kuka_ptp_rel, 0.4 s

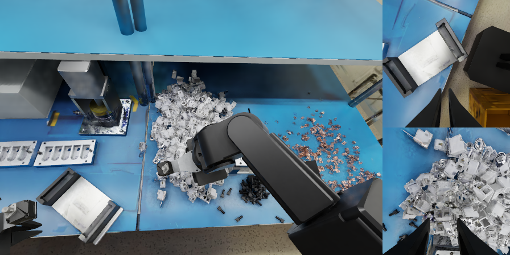R joints -72 17 75 -46 -31 71 48, 573 -133 106, 11 6 -99, 97 22 12, 35. L joints 56 -47 -65 88 67 -34 -68, 452 205 133, 11 -32 -94, -94 -34 0, 9. Camera 432 -68 553, 50 -10 -86, -7 -99 8

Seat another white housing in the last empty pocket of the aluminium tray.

R: PTP_REL {A1 -0.48, A2 -0.24, A3 3.61, A4 0.80, A5 1.15, A6 -1.73, A7 -4.34}
R: GRIP(35.9)
L: GRIP(9.2)
